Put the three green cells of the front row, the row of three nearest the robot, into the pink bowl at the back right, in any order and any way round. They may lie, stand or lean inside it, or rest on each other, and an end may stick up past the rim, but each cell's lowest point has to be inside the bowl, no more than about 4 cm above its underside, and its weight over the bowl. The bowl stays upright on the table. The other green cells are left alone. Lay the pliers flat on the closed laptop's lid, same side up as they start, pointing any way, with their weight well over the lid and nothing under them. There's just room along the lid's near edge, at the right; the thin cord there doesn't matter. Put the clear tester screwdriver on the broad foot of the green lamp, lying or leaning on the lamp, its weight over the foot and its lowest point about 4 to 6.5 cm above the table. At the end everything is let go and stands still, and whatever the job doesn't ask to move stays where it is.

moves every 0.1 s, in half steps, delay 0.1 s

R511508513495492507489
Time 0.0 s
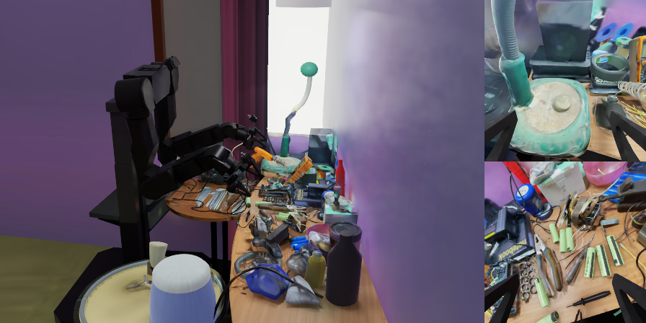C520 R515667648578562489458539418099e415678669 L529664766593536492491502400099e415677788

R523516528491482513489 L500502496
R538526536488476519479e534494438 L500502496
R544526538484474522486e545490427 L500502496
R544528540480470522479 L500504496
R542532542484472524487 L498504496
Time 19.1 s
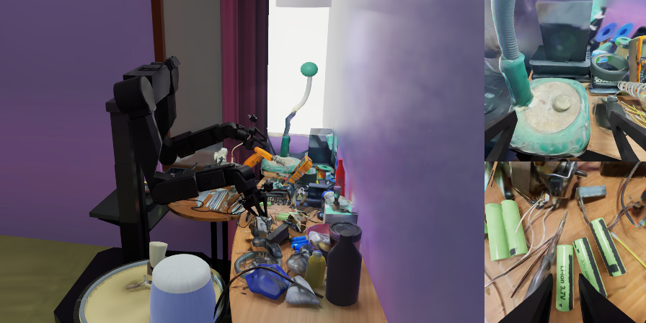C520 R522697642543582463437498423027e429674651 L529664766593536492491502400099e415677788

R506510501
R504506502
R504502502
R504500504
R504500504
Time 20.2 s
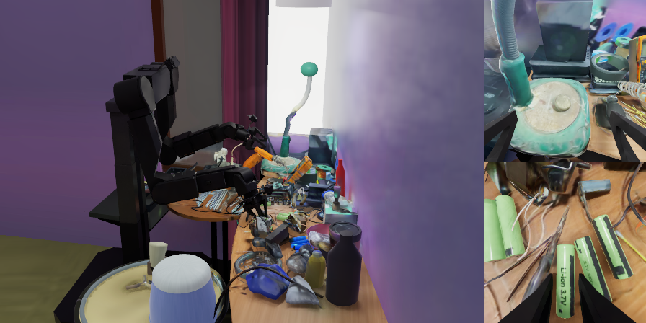C520 R523699642543583464437499423027e429674652 L529664766593536492491502400099e415677788

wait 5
R502500500500498500473
R502500500500498500473
R500500498500500500483
R500500498500500500483
R500500498498500500483
R500464496 L496472484501506512500
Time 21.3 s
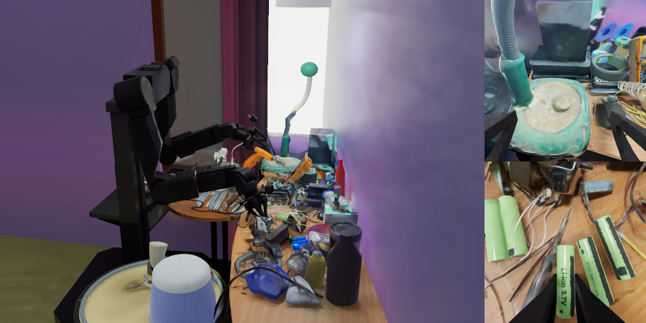C520 R523699643543583464437500422018e430674651 L529664766593536492491502400099e416677788

R500430498 L491444467502512522500
R511394491497500494490 L500396444504520516500
R524368480495500490490 L505382431504522516500
R543386464495496486490 L505408433503518514486
R552420457495490486490e538478476 L504432437501516512486
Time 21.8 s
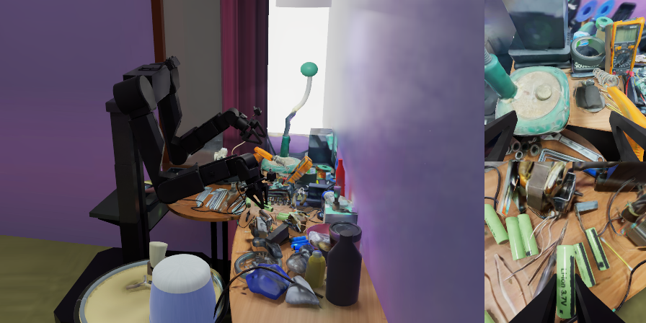C520 R526680641542584465438499422018e436670648 L526653755578561483478501402093e433674788

R544452453495490494490e530482481 L500452438501516514492
R545472447500496496490 L506460435501516514480
R553488443498494496490 L509468431501514514480e658384657
R552496433496494498490 L508482443514518515490
R550500433496496500490 L511498453522518518481
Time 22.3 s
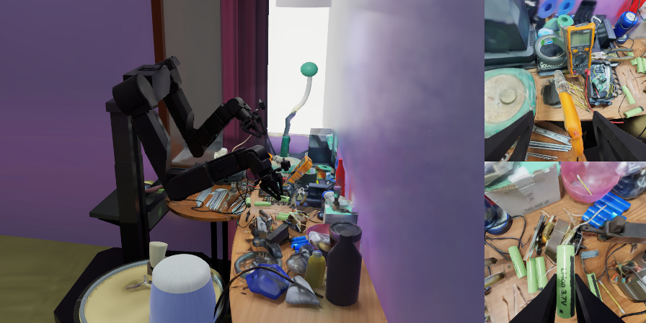C520 R540673631550581469446501416018e445664642 L524647738562573472467492406063e458662796

R552500435496496500490 L512500439516516517481e627370526
R552500439498494500490 L509504431510516519490
R550500437498494500490 L512510439510514515486
R548500433498496500490 L514514436505510514485
R550500435498496500490 L506520423503514514492e547466449
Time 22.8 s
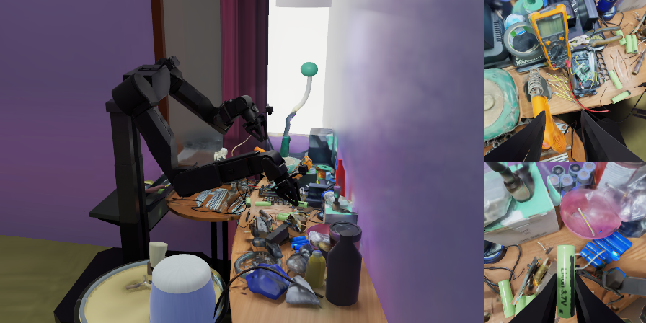C520 R554672619554579472453501412018e453657635 L525649721545584469455492411028e482639803

R528502453 L510508457503508506500e540458476
R524504455498498502490 L517508468504506496500
R537504452498494498490 L511520453499510494500
R546498437498496500490 L506536435500512496500
R529494447 L501526452500508498500e519482472
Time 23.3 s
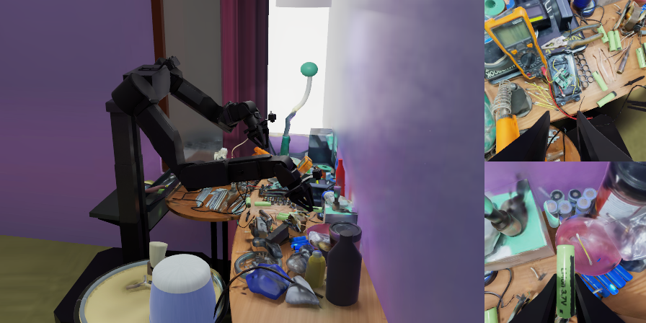C520 R565672610557578474459500409018e460649631 L526652707543583463445491417028e488636795

R520516456500500502490 L498538458502508500500e518482480
R523538466500496500490 L510534459505512489500
R522554460500498504490 L515534450499510492500
R512532463 L504530457500508498500
R499514474 L502536460502508498500
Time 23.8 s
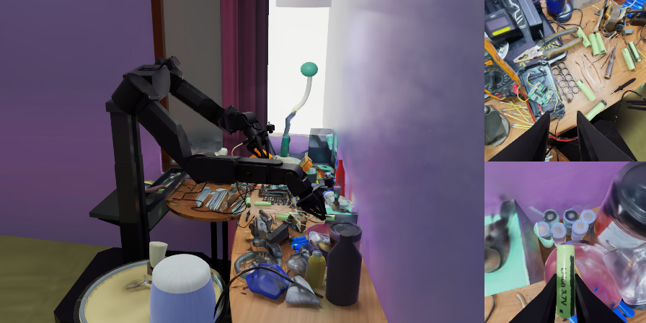C520 R572678604558578476462500408018e466641628 L525660694542581458437492423028e489637787

R494504484 L503546453502510496500
R497498490 L498554442500512496500
R497496490 L496542460500508500500
R497496490 L501542466502506500500
R497496490 L505542453501510494500
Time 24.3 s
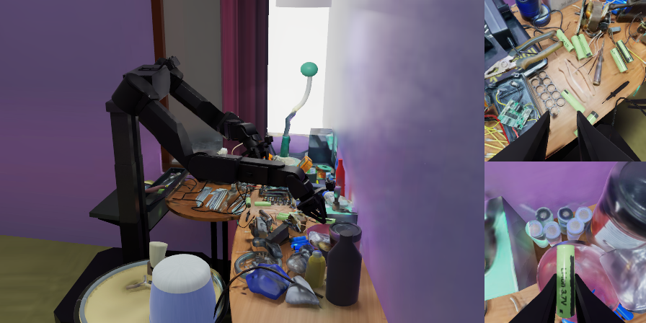C520 R572679603558578476461500408018e467639628 L526668683542577452430494429028e489640779

R497496490 L500552440502512496500
R499496494 L498542460502508500500
L505542467502506498500
L506544455499510494500
L501554448502512496500
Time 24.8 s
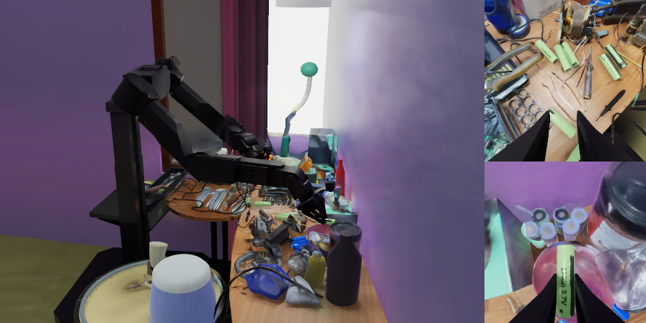C520 R571679601558578475461500408018e467639627 L525675671540574447423496436028e488641772

L496544460502508500500
L503538474504504500500
L506534475502504498500
L503530474502504498500
L502526480502504498500
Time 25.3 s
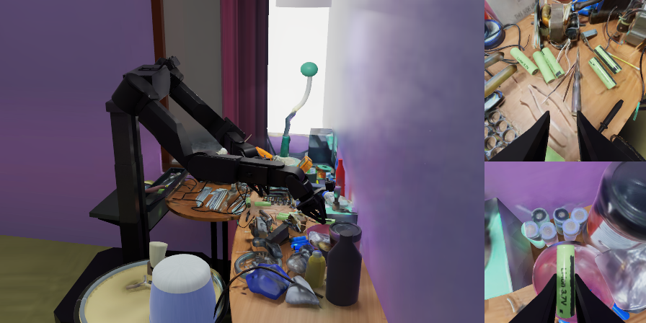C520 R571679601558578475461500408018e467639627 L524683660538572442418498443028e487642763

L503524488
L503522492504502500500
L503518490
L503514490502502498500
L503512490500502498500
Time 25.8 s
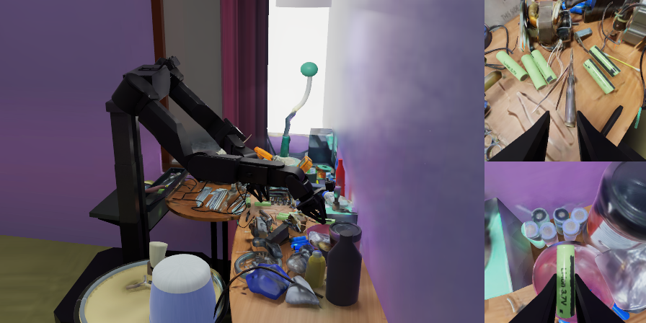C520 R571679601558578475461500408018e467639627 L524686657537572442416499445028e487642759

L503514492502504498500
L504514496
L506508499
L506504501
L506502501
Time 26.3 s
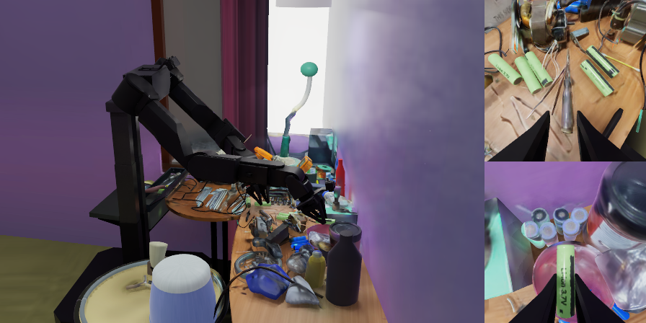C520 R571679601558578475461500408018e467639627 L524688655536572441415499447028e487642757

L504502500
L506502499
L504500500
hold
hold
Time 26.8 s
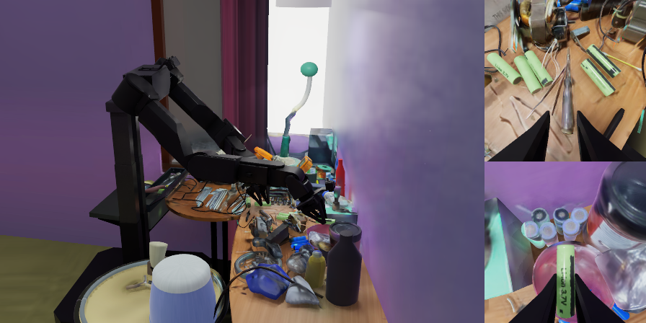C520 R571679601558578475461500408018e467639627 L524689655536572441415499447028e487642756

hold
R498516498 L501510492
R498532498 L502522482
R494544497 L504530481
R490548499 L505530487
R492538501 L508528497
R496524500 L504522502
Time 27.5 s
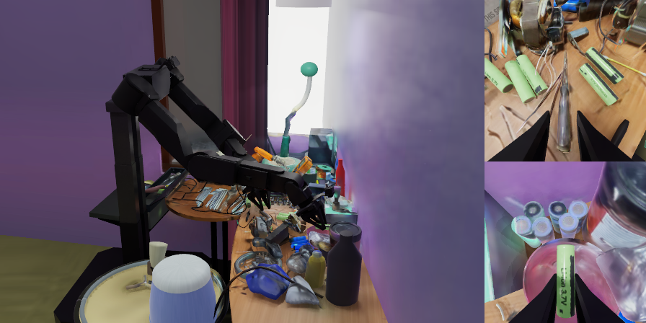C520 R571685600558577475461499408018e467639627 L526693651537572441415500447028e486642752

R496520500 L498516500
R498518502 L496514498
R498522502 L496518496
R496524502 L496520496
R496518504 L494516499
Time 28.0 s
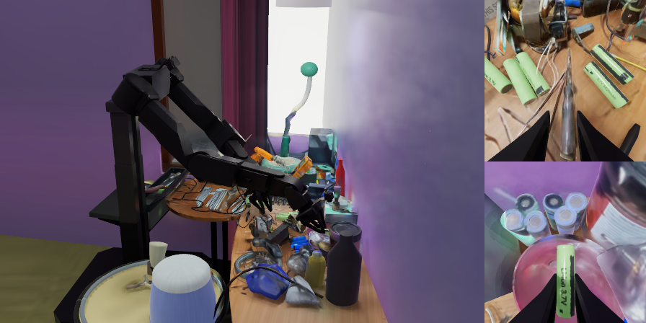C520 R571688599558577475461499408018e467639627 L527695651537572441415500447028e486642751

R497512506 L494516501
R499506506 L496516498
R501506506500500500514 L494514499
R501506506500500500508 L494510499
R499508506500498502507 L494506501e502496500
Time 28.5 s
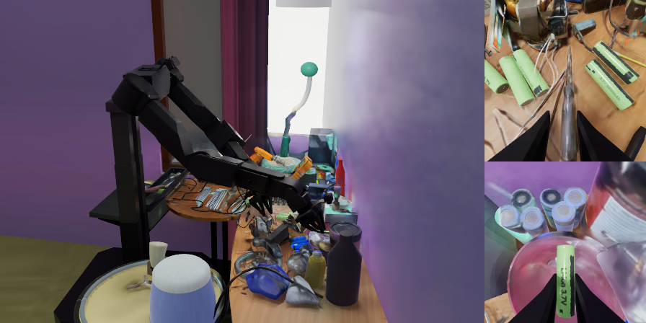C520 R571689599558577475461499408025e467639627 L527697650537572441415500447028e485642749

R499506506 L494506501
R499506506
R498506504
R500506504
R500504502
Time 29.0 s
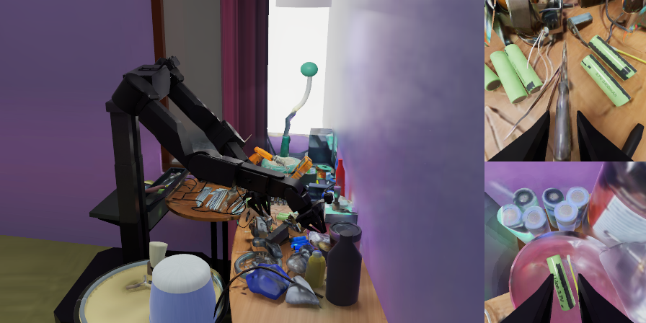C520 R570690600558578475461499408025e467639627 L525698650536573441415500447028e485642749

hold
R502496502
R502496500
R502496500
R502496502
R502496500
hold
L500500498500500500471
L500500498500500500471
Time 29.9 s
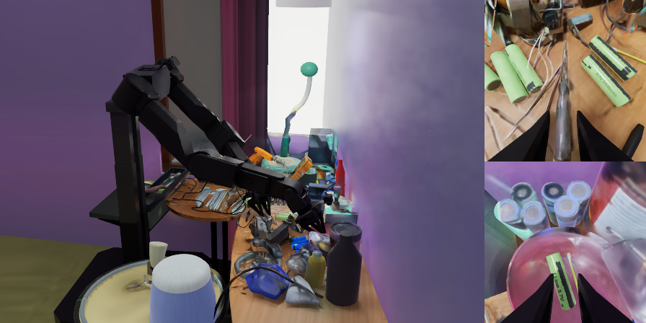C520 R570690600558578475461499408025e468639627 L525698650536572441415500447022e485642749

L500500500500500500485
L500500500500500500486
L500500500500500500486
hold
R498478502 L501464506
R494460503 L501428512
R496446500 L502406522
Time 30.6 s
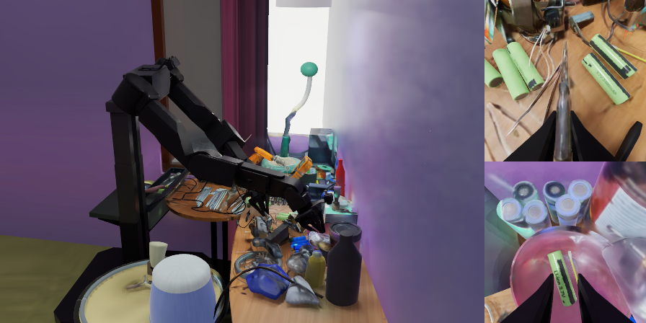C520 R570688601556579476462500408025e467639627 L525696651536574443416500446014e486641751

R486460497 L505406530494502497490
R480470496 L500420536
R483480490 L498448522
R479476490 L501452528496500498490
R469474491 L501454548500498500490
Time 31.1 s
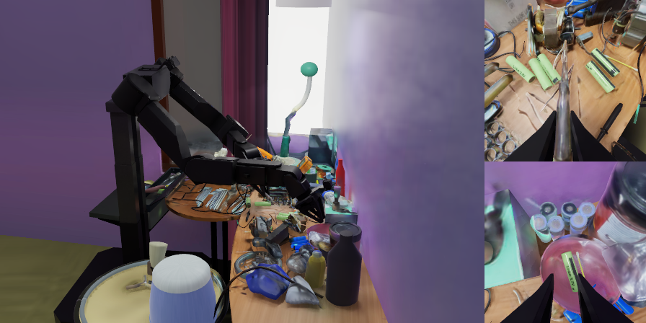C520 R569678605558578477463500407025e464643628 L525681659536574443416499446014e490638763

R465468495 L506446566500498500490
R475476490 L508458543
R475482492498504496500 L504456536496498496490
R461492496 L496456545
R454498503498502502500 L500448564498500498490
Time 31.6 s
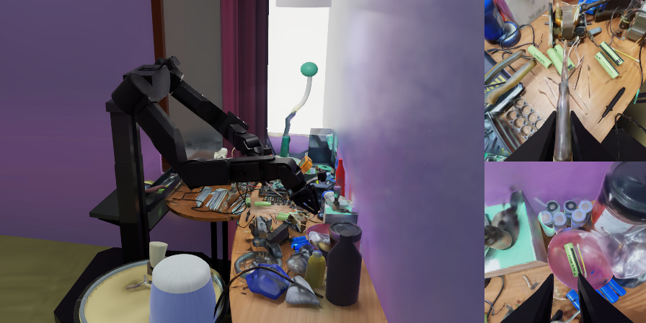C520 R564673608558578477462501407025e459647628 L525673672536574444417499445014e491637774

R468500497 L509464551
R470494497 L506458542498498498490e494498541
R462494504 L498454544e492500543
R453502511498504500500 L500448560498498498490
R466504505 L503474552
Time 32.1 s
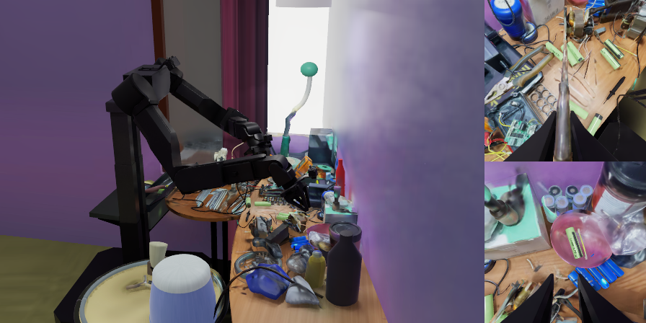C520 R557672612557579477462500407025e454652628 L527665684537575446418500443014e491635785

R471498507 L498470542
R463498512500502500500 L495462549498500500490
R456504520 L501454568500498498490
R467506513 L507466552
R471502515500502500500 L504464544498498496490
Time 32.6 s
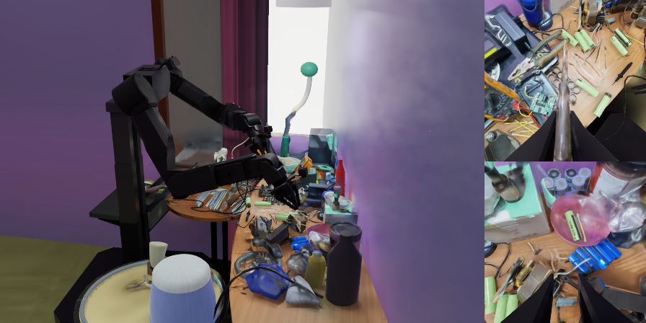C520 R549672615556579476462499408025e448657629 L527660699538577448420499440014e489632798

R463500516 L499464550498498500490
R458504522 L503460572
R467508515 L507472554e482494544
R469506515500500502500 L505472548501492494490e481500536
R464502518 L497474553500490496490
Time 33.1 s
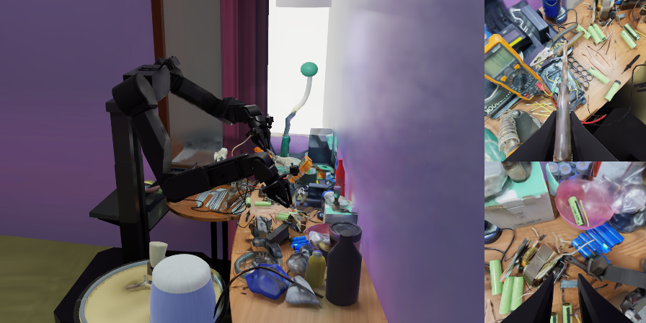C520 R542672620555580476461500408025e442661631 L529653712541577450422500437014e485629810

R458506524 L491482571500490498490
R470508519 L498492557502490500490
R470510519 L495494551502490498490
R464508520500502502500e471510495 L493490553500488496490
R454514527e464514498 L496492577502482496490
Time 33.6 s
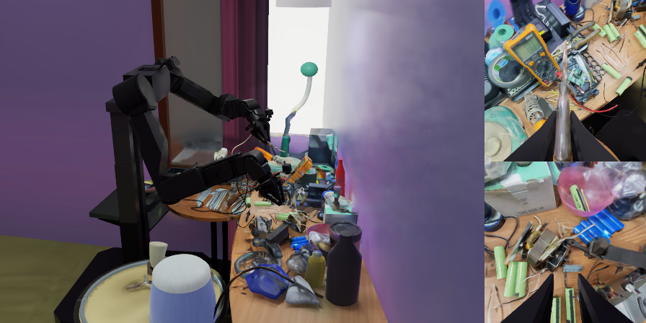C520 R535673625554581476459500409025e438664632 L529650726546576455429502430014e480627819

R469510515 L498496557502486496490
R469508509 L495496549500490496490
R463510514 L494498557500488498490
R454518519498500502500 L496500581502482498490
R468516517 L498500557502488498490e465504532
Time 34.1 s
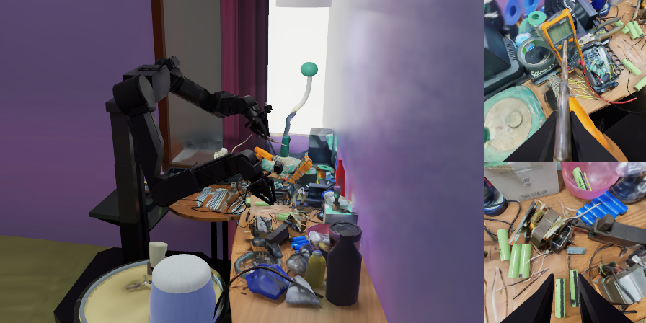C520 R529675629554581476460500408025e432667633 L530649740553576462438505422014e474625827

R472512517 L497506547502490496490e466508525
R466512519500500502500 L499510554500484496490
R454522525e462512502 L499516574502480498490
R468518519e474506497 L499508554504488498490
R468514517 L502518544502492496490
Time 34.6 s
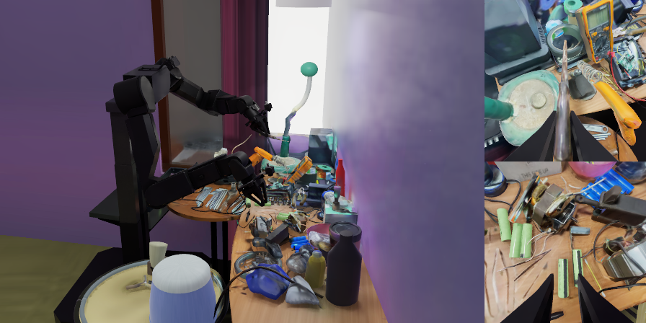C520 R522678634552582478460500408025e426669635 L531651755559575472450507414014e465625835

R461514516500502500500 L507530550500492496490
R450522521 L507548572504488500490
R466518517 L510536557504488502490
R481516514 L515542547502492502490
R488516503498500502500 L520552544500494498490
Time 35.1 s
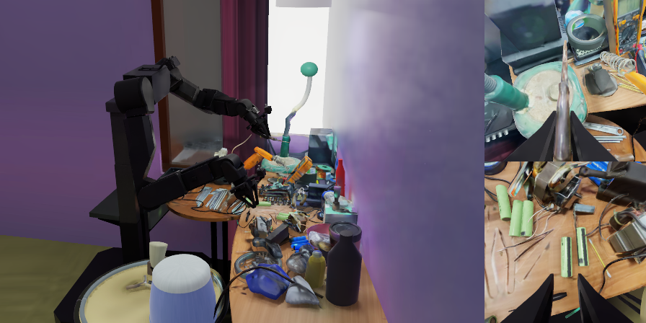C520 R515682639552582477460500408025e420671636 L533657764564572473454509412014e458624840

R484524504 L518568559504490502490e471516509
R486524503 L513552551504490504490e477514506
R490526501 L514540537502492500490
R496524498 L515534529
R495528494 L509540529
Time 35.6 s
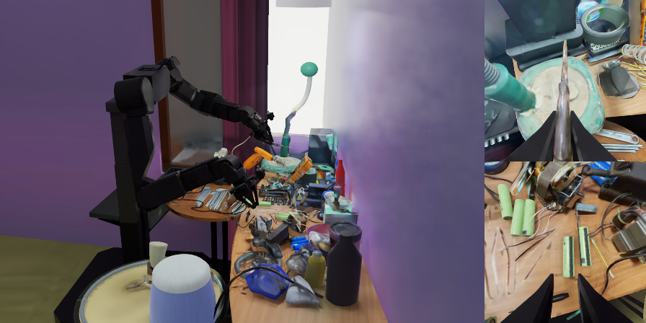C520 R515683639553581477461500408025e419672637 L537667772566571476457510410014e455626841

R495528494e495498490 L509536527502494502490
R496524496e495496490 L506530523
R496522496 L504528518
R495518488 L504524518
R493518489 L504522518
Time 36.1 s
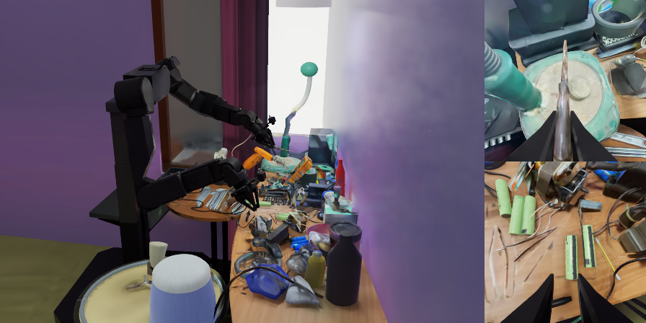C520 R516686640553582477461500408025e419672637 L539672776567571478459510409014e454627841

R495518488 L502524516
R495518488 L502524516
R493516489 L499520512
R493514489 L499516510
R493512489 L497512506
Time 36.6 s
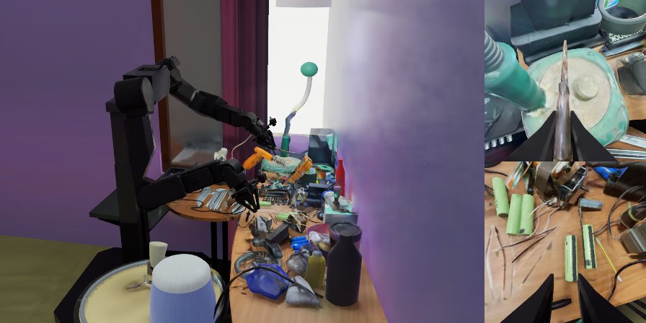C520 R516687640553582477461500408025e419672637 L540674777567571478460511409014e453627841

R493512489 L497512506
R493512489 L497512506
R495508490 L496512504
R497504492 L498508504
R498504496
